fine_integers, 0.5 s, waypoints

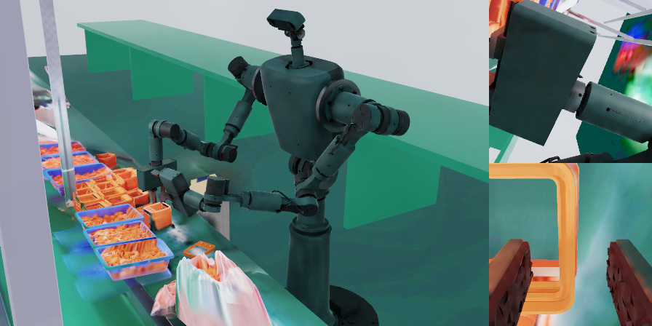R 550 -248 50, 1 0 -100, -96 -30 0, 29. L 592 -108 176, 18 -98 -4, 38 3 92, 86. Base. Camera 1200 1497 868, -47 -81 -34, -87 50 0
54972,-24761,4965,-25277,18624,-84,2867,59189,-10765,17627,15470,4620,-1613,8600,0,0,0

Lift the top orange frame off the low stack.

54965,-24772,4231,-25248,18652,-60,2854,59196,-10748,17627,15474,4617,-1600,8600,-10,8,-5
